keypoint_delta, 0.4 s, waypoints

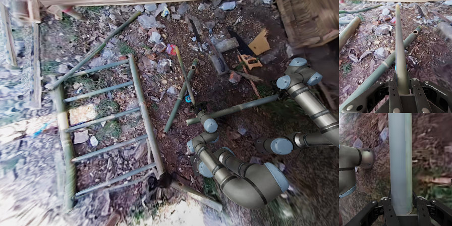R 844 1067 335, 9 87 -49, -21 50 84, 48. L 197 1074 286, -19 73 65, 97 2 25, 29. Camera 1256, 0 98 20, 100 0 0

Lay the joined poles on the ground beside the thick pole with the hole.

R662497457494520536512480468 L661512458475498494531500508
